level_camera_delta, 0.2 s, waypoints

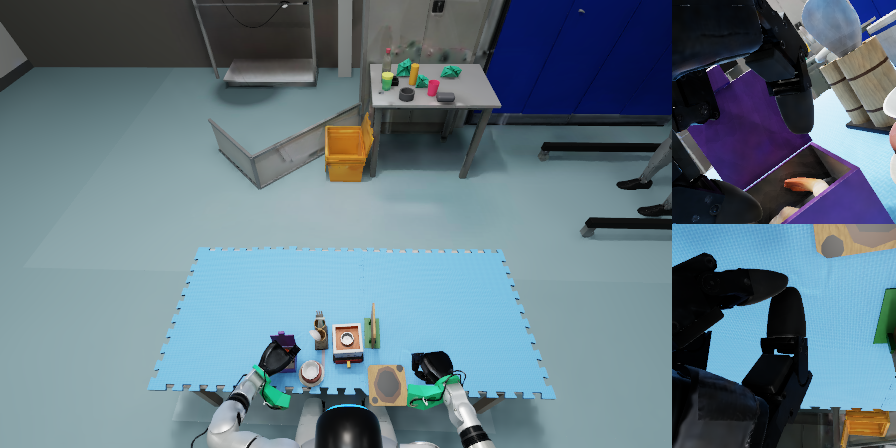R 218 1066 295, -28 95 11, -36 -22 91, 0, tips -1 81 129, -1 89 128, -43 38 56. L -203 1114 358, -4 84 54, -86 25 -45, 50, tips 8 -56 135, 6 -112 136, -38 -38 67. Camera 1182, -2 77 64, 100 3 0

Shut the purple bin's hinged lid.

R500500500500500500500t500500500 L500482494500500500506i500500500
